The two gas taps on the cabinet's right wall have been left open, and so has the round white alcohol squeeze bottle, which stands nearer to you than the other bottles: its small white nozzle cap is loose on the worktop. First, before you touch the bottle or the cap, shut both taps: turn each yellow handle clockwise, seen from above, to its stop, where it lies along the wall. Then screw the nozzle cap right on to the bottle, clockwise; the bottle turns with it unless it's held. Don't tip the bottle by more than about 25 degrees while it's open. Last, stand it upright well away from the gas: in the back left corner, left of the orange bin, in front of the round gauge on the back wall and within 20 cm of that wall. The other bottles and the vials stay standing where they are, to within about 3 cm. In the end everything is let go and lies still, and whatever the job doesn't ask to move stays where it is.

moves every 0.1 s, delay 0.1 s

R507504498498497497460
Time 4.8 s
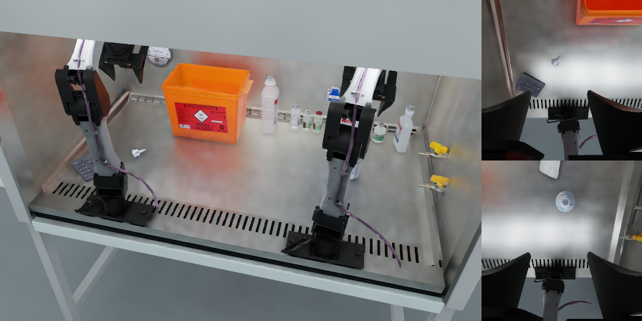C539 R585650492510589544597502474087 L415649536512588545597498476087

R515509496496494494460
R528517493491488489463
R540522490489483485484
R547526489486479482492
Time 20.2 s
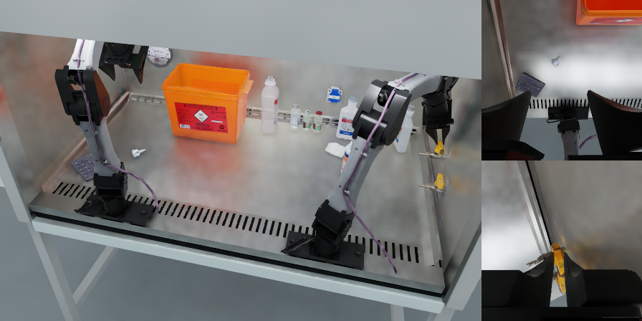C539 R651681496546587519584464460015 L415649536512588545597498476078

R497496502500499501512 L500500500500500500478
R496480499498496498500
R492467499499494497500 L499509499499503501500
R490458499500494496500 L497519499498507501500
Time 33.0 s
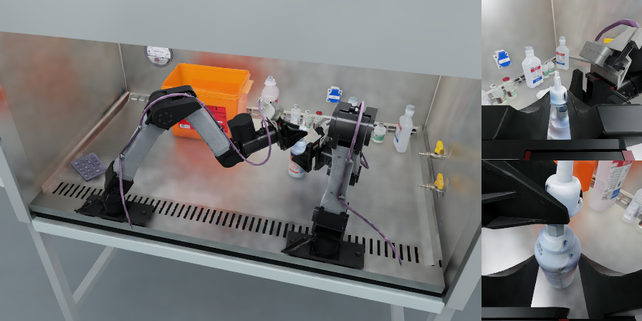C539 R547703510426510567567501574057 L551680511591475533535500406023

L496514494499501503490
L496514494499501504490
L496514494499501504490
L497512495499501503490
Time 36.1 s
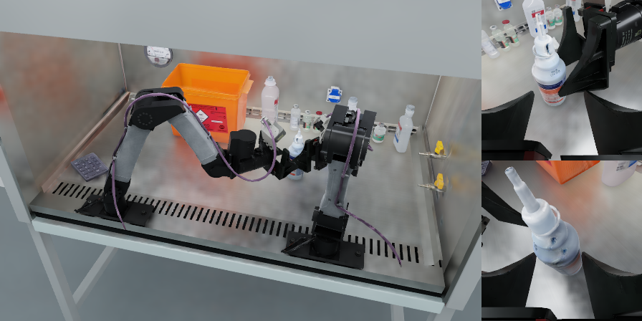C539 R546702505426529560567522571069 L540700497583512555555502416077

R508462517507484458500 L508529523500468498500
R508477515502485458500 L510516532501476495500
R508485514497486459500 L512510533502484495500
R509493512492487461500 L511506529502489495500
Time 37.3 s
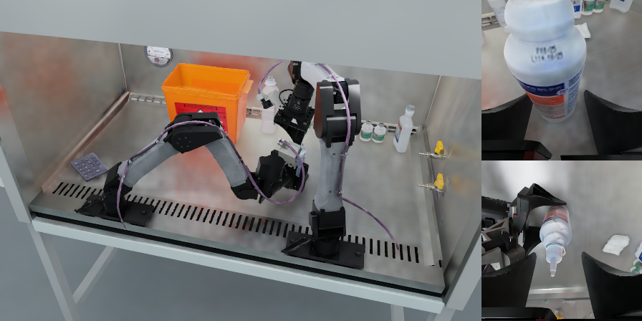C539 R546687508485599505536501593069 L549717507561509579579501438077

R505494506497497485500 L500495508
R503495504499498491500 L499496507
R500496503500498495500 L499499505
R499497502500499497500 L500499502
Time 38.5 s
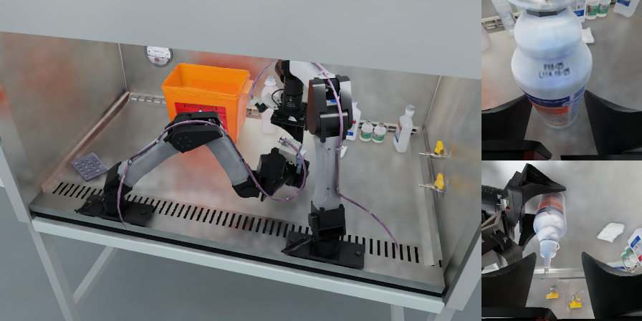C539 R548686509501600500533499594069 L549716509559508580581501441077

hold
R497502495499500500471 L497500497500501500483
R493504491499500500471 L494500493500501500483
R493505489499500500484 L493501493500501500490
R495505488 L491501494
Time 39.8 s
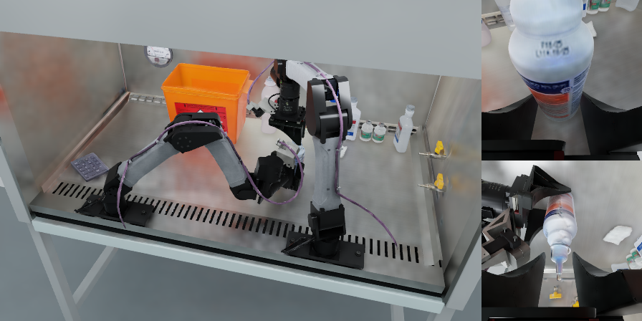C539 R546687506502600498533502594041 L547719508559510580580503440061

L500490499
L501489499
L502490500
L502493500
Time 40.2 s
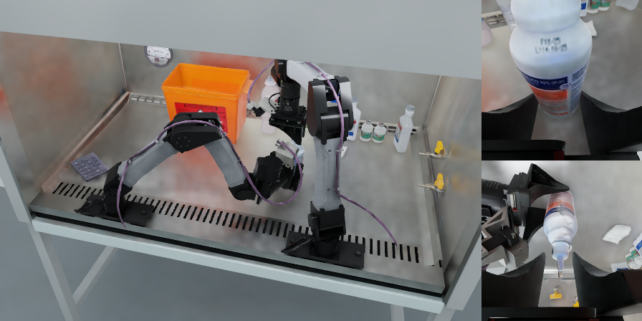C539 R546687505501600499533501594041 L546718508559509580580502441061

L502497499
L501500499
hold
R496501502500500500491 L501500499500500500483
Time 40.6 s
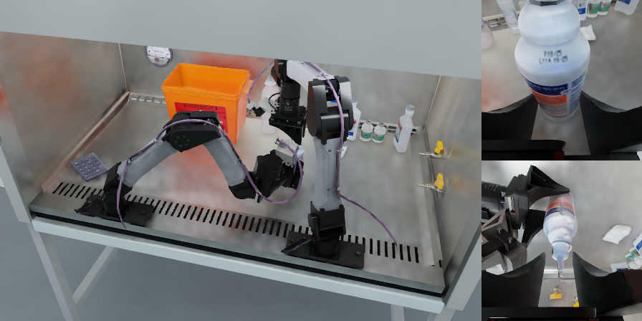C539 R546687505501600499533501594041 L546716508559509580581502441061

R493502505500500500491 L501501500500500500483
R493502505500500500495 L501500500500500500486
R496502505 L501500500500500500487
R497502506 L501501500500500500487
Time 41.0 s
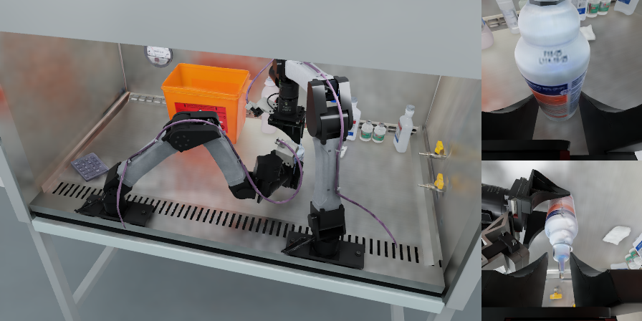C539 R544687505501600499533501594032 L546716508559509580580502441058

R498502506
R498502506
R498502506
R498502505
R498501503
R499500502
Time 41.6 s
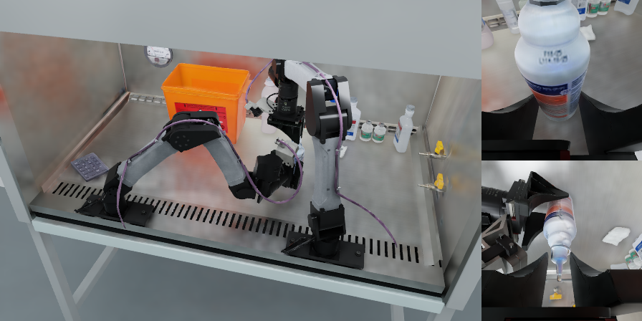C539 R544687506501600499533501594032 L546716508559509580580502441057

hold
hold
hold
hold
R500500500500500500468
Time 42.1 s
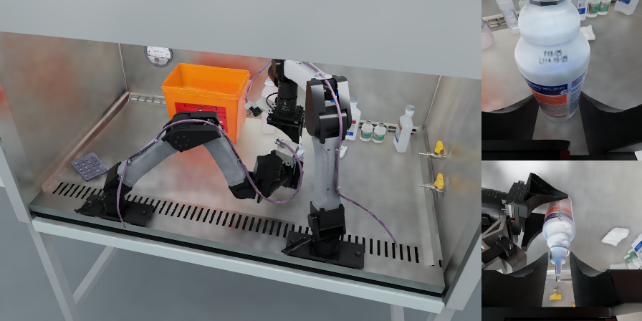C539 R544687507501600499533501594032 L546716508559509580580502441057

R500500499500500500468
R500503499500500500478
R501506499500500500478
R501507499500512500478
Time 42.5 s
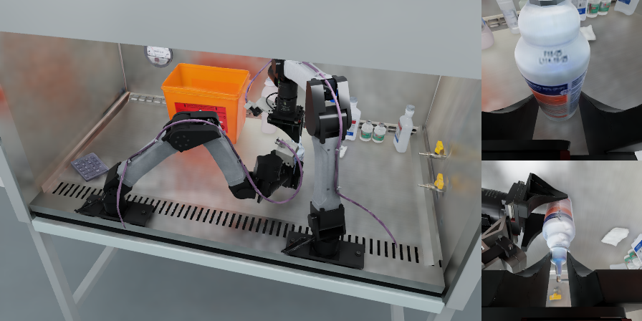C539 R544687507501600499533500594023 L546716508559509581581502441057

R501508498499523500490
R502508498499542500490 L502500499
R501508498499557501490 L502500499
R500508498498568502490 L502500499
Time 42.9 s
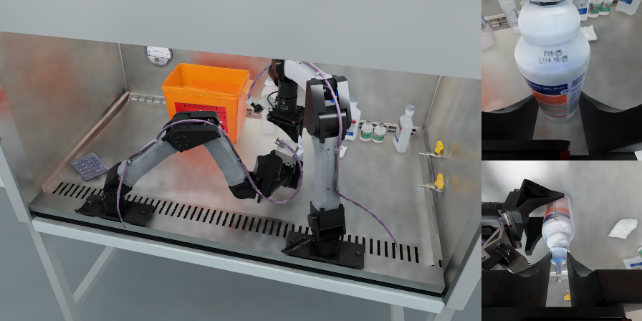C539 R544688507502600501555498584023 L546716508558509581581502442057

R500508498498573502490
R500508498497575502490
R500508497497576501490
R500508497497576501490
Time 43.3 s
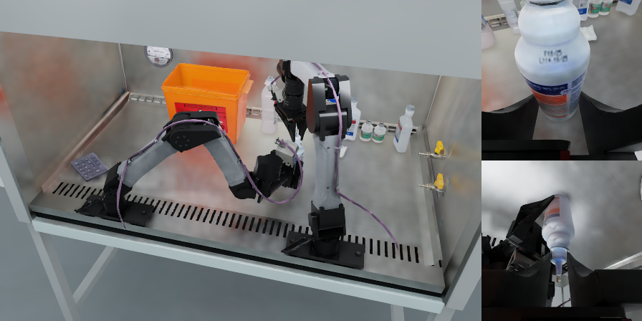C539 R544688507501600502596498529024 L546716508558509581581502442057

R500507497497576501490
R499505496497576501490
R499504496498576501490
R499503495499577501490
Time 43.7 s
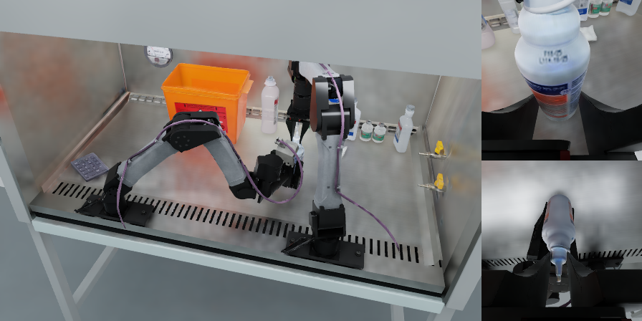C539 R545689508501600500590499457024 L546716508558508581581501442057

R499503495499577501490
R499504495499577501490
R499504495499577501490
R499504496499578501490
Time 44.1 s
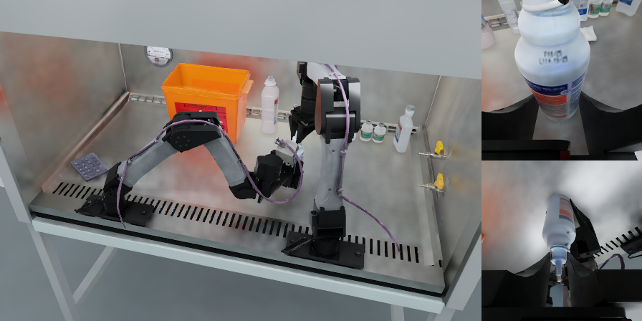C539 R545689507501600500538500408024 L546716508558508581581501442057

R499504496498579501490
R499504499498561502490
R499504500499541501490
R499504500499524501490
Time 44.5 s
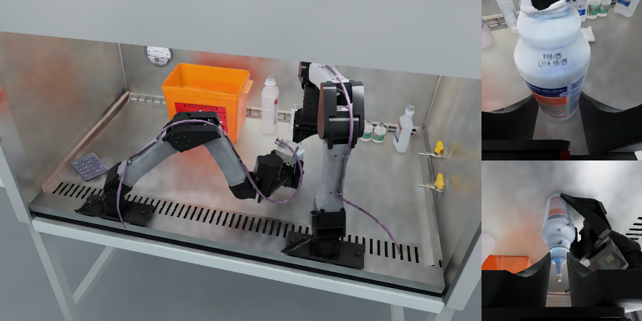C539 R545689506502600500479500402024 L547716508559508580581500441057

R499504499499517501490
R499504498499512501490
R499504498499510501490
R499504497499509501490
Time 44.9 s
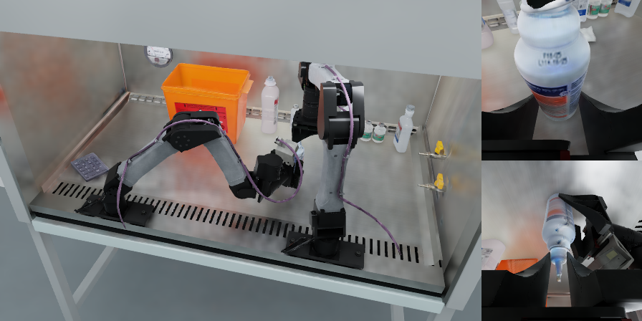C539 R545689507502600499469500405023 L547716509559508581581500441057

R499504497499507501490
R499504498499505501490
R499504498499503501490
R498503498
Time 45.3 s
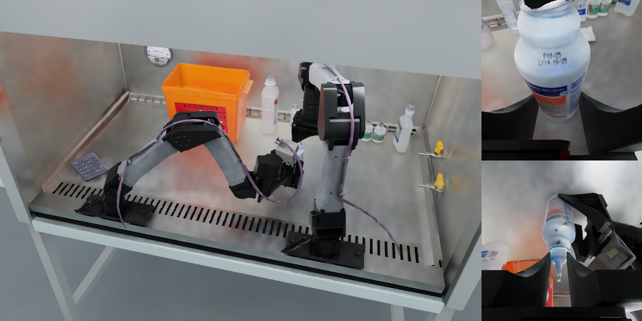C539 R545689506502600500463501407023 L547716509559508580581501441057

R498503498
R498504498
R498504498
R498502498498500501528
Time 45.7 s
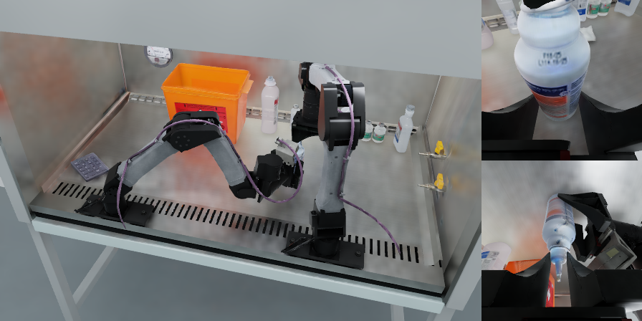C539 R545689506502600500462501408023 L547716509559508580581501441057

R498500498498499501528
R499493498499497501523
R502487496500493500500 L499501503
R508474497504489499500 L494494508498499498490
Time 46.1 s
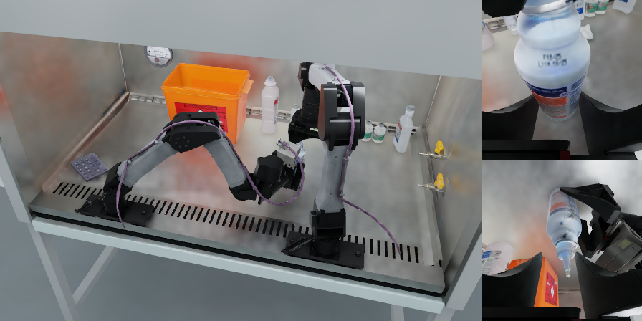C539 R544688507499600500458500409050 L547716507559508580580504440057

R513462498507485499500 L489487509498499498490
R529457497511480498500 L473475513498498498490
R544456494515476498500 L459463516498496497490
R556460489516472496500 L442458521498492495490
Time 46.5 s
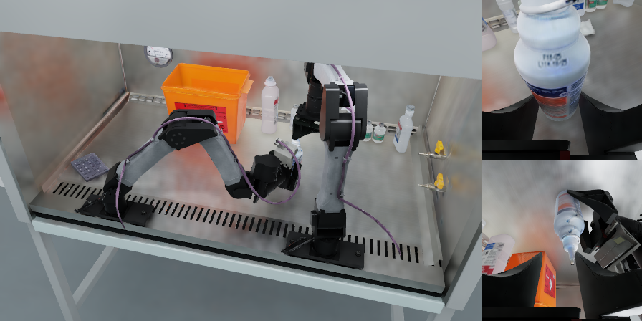C539 R548681507497600505463503407050 L542715506560511579579508439058

R560464487516469495500 L431457527498489492490
R552470487514469494500 L422463530498487492490
R543474487512469494500 L418469531497485493490
R530477489511473494500 L417471530497485493490
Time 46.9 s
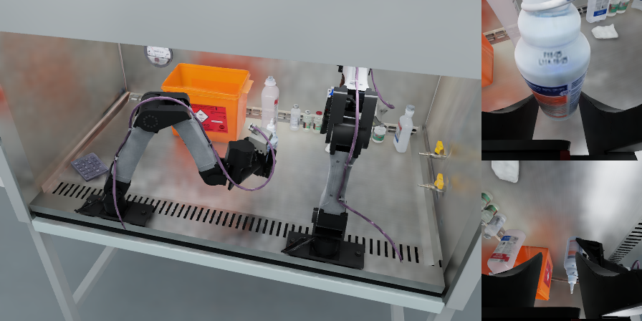C539 R567674504496599516476514404050 L520705511556512582582508443057

R522479491510477495500 L417471528497484493490
R513483493507481495500 L416474528498484493490
R508484495506485494500 L416477527498484493490
R506486496505488494500 L415480528498484494490
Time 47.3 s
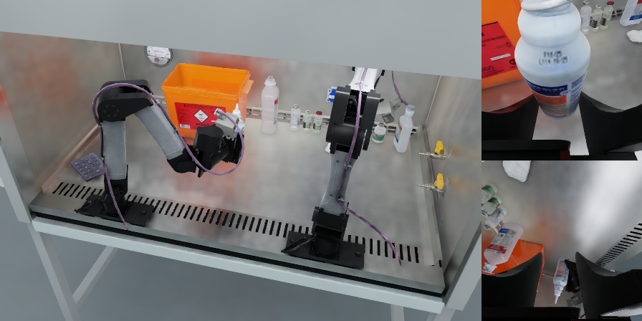C539 R573672503493598521489520403050 L494697518545514588588507453057

R506487495504490495500 L416483527499485494490
R506487496504491495500 L419485527499487493490
R506487496504492495500 L421489526499488495490
R505491495503493495500 L424492526499490495490
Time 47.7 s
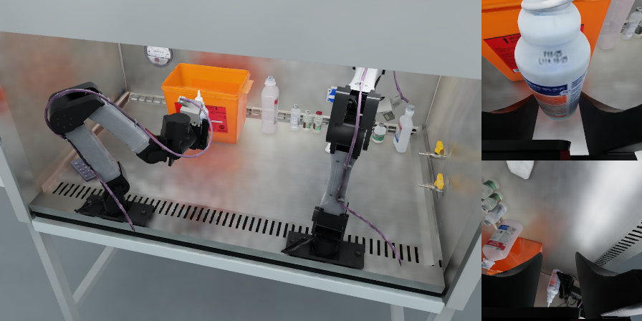C539 R573670504493597523493522403050 L465691527530514594595505469057

R503494495502494496500 L426494526500491496490
R502496496501495497500 L429497526501493497490
R501498497500497499500 L432500525501495498490
R501500498 L436503526500497498490
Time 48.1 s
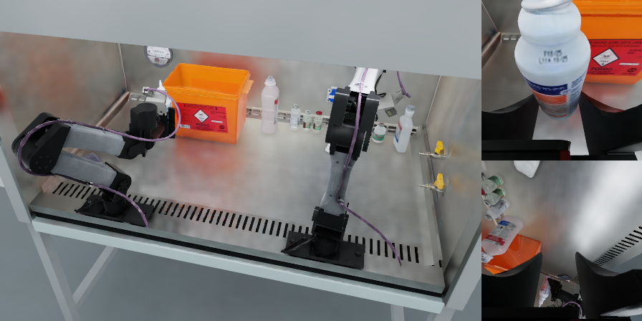C539 R574668503495597525499525403050 L435689537512514598599502488057

L440505526499499498490
L449508534500502498490
L457510542500504499490
L473515553500506499490
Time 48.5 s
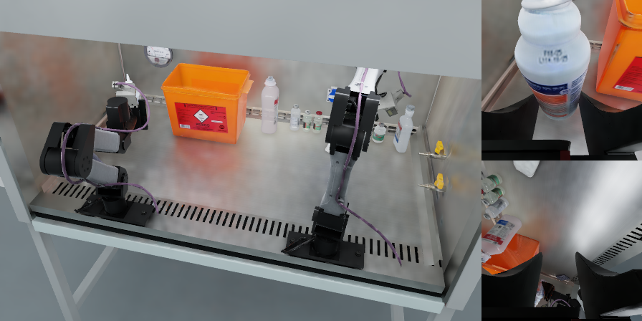C539 R574668502495597525500525403050 L410690547499512599600501501057

L484515561500507499490
L498508568504507498490
L504510569505506498490
L510513568504505498490
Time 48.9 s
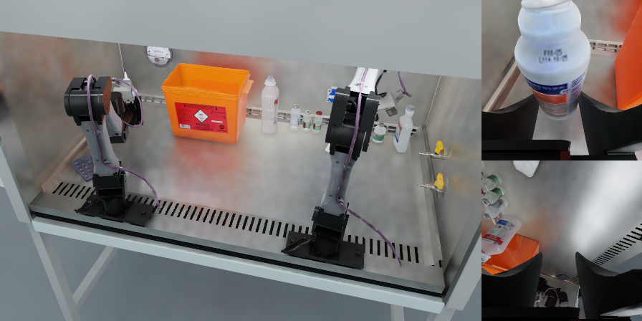C539 R574668502495597525500525403050 L404698567504514599600501496057

L514515567504504498490
L517514564505504498490
L515514561505503498490
L508517542504501498490
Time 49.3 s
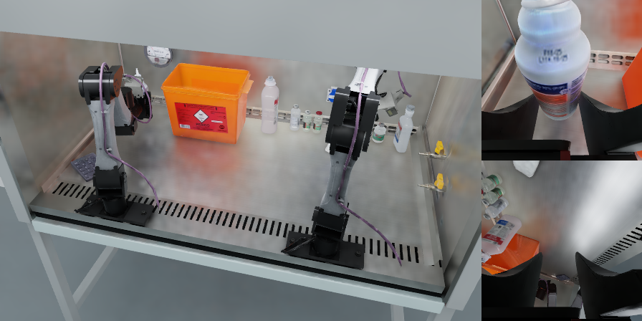C539 R574668502495597525500525403050 L409705589509513599600501490057

L503517525504500498490
L499516512503499498490
L497515508502499498490
L497511506503499498490
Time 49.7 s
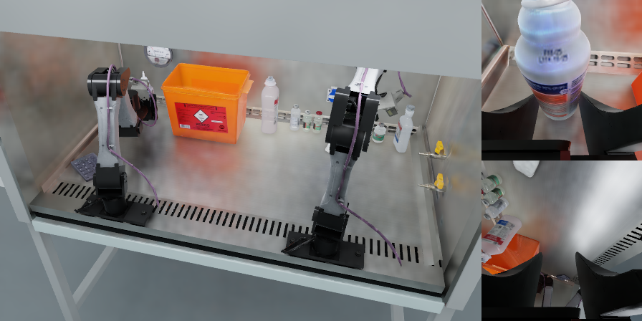C539 R574668502495597525500525403050 L412713596511512599599501488057

L497508506503499498490
L497505506503499498490
L497503505502499498490
L497501505502499498490
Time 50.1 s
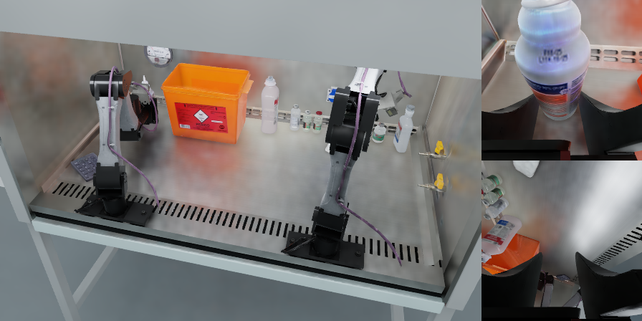C539 R574668502495597525499525403050 L412716597511512599599501488057

L497500504502499498490
L497500504502499498490
L497500504502499498490
L497500504502499498490
L497500504502499498490
L497500503
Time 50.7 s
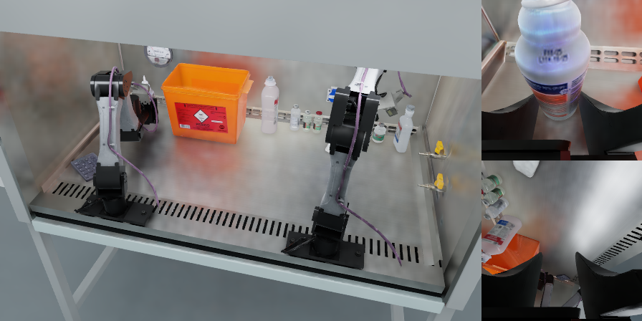C539 R574668502495597525499525403050 L412716597511510599599502488057

L497500502
L497500501
L497500500
hold
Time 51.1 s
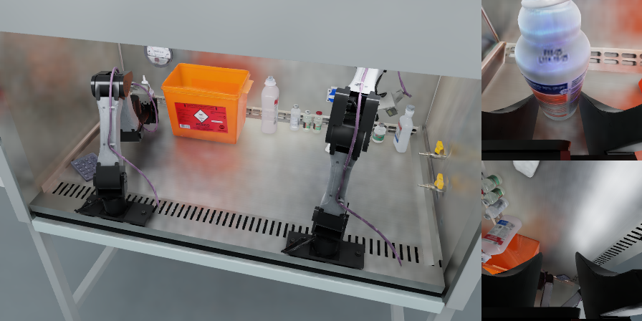C539 R574668502495597525499525403050 L412716598511509599599501489057

L499500500500499499530
L499500500500499500530
L499502499499500500520
L499505497
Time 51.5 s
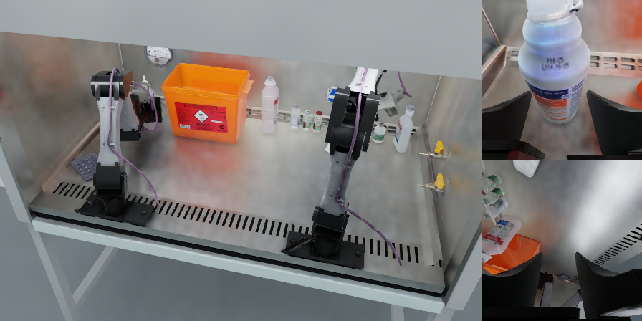C539 R574668502495597525499525403050 L412715599511507599599500489086

L500505497
L499505497
L499505497
L499505497
L499502492
L498500485
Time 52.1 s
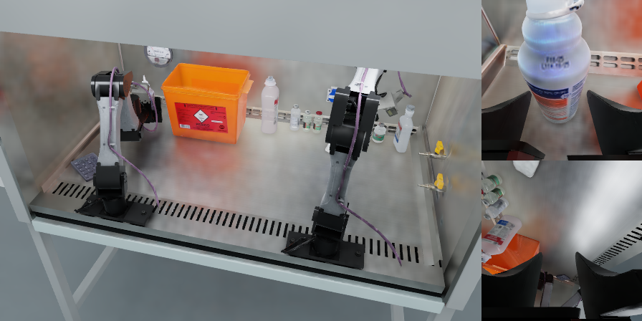C539 R574668502495597525499525403050 L412716598511508599599500489086

L497494475
L496482469
L495465465504500500500
L495457464504500500500
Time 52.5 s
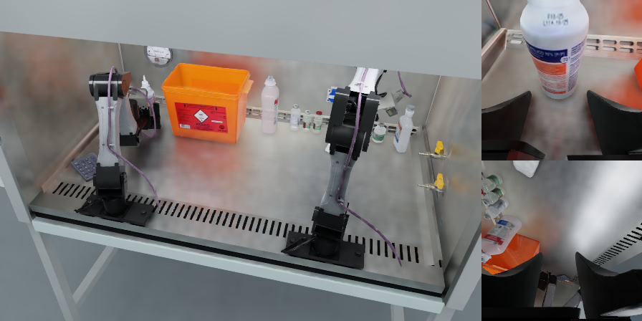C539 R574668502495597525499525403050 L411718589510513599599499490086

L496447464505501500500
L497443463504501500500
L498448468504501500500
L499453473505502500500
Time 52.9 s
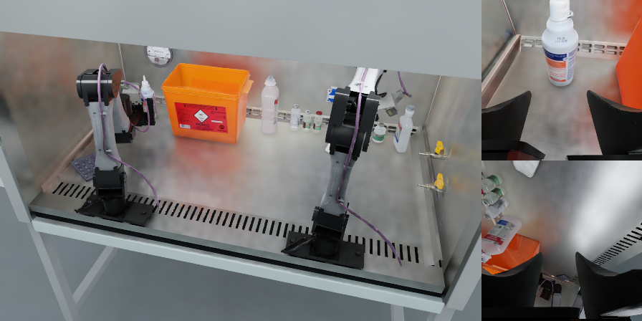C539 R574668502495597525499525403050 L409704577510513599600499490086

L500467480504502500500
L500477484503502500500
L501487490
L501493494
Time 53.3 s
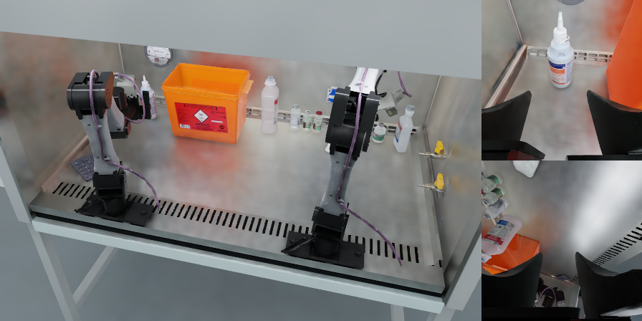C539 R574668502495597525499525403050 L408694571510510599599499490086

L502496496
L502496496
L502496496
L501496497
L501496498
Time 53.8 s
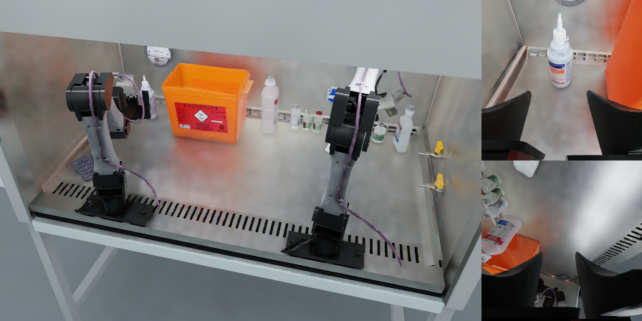C539 R574668502495597525499525403050 L408693570511510599599499489086

L501497499
hold
hold
hold
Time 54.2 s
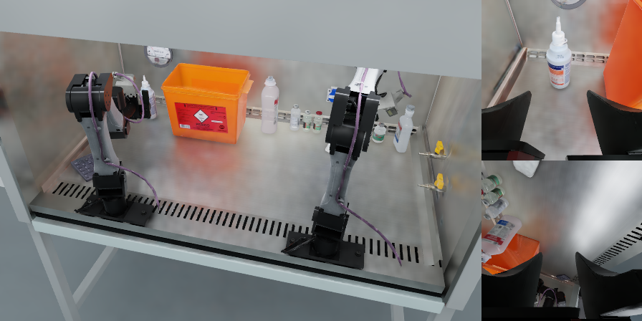C539 R574668502495597525499525403050 L409692570511509599599499489086

hold
hold
hold
hold
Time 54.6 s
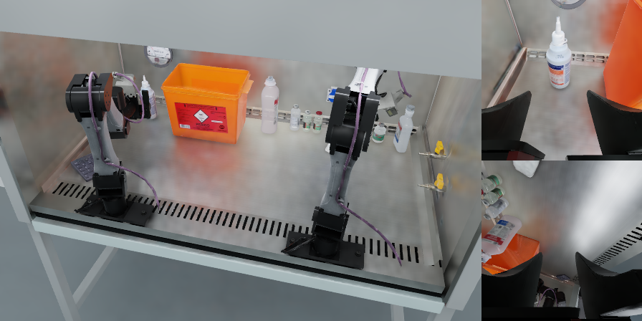C539 R574668502495597525499525403050 L409692570511509599599499489086

hold
hold
hold
hold
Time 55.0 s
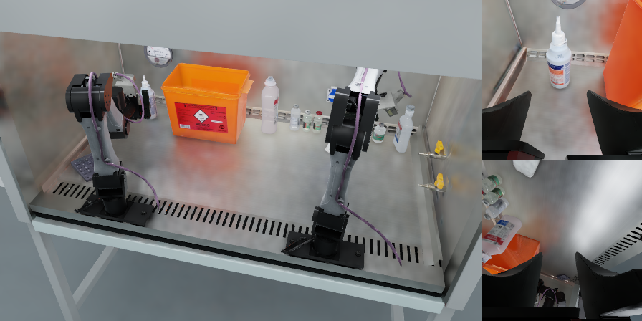C539 R574668502495597525499525403050 L409692570511509599599499489086

hold
hold
hold
hold
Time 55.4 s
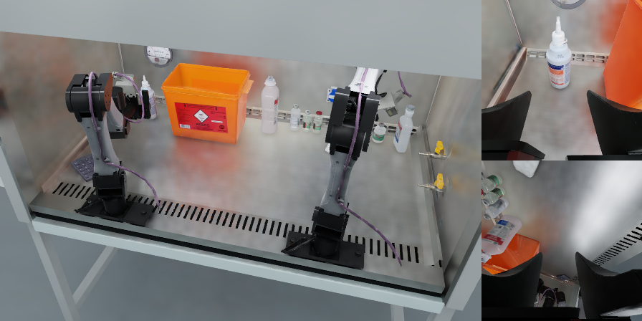C539 R574668502495597525499525403050 L409692570511509599599499489086

done
